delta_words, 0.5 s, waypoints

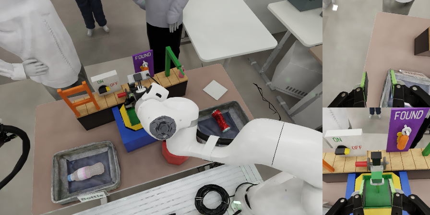R -99 672 452, -31 62 72, 92 0 39, 45. L -553 652 252, -29 85 45, 84 0 55, 42. Camera 988, 0 86 50, 100 0 0

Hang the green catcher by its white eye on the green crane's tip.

R left 7 down 11 away 16 tipaway 0 close 1 L right 0 open 1
